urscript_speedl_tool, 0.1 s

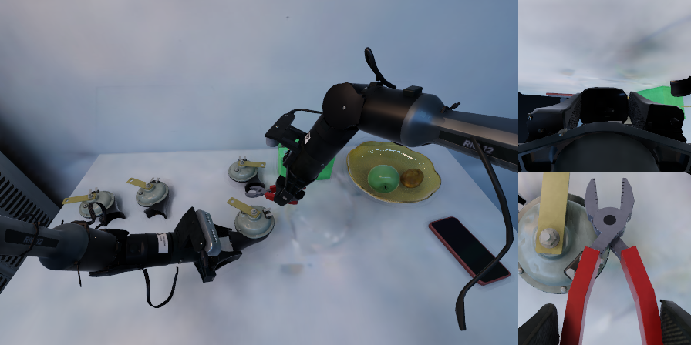R 39 383 322, -36 93 10, 45 8 89, 50. L -79 477 252, 78 54 33, -41 4 91, 53. Camera 548, -3 72 70, 100 4 0

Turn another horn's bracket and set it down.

speedl(in_tool([0.008, 0.005, 0.016, -0.02, -0.14, 0.00]), a=5) # right
rq_move(131) # right
speedl(in_tool([0.000, 0.000, 0.000, 0.00, 0.00, 0.00]), a=5) # left
rq_move(224) # left
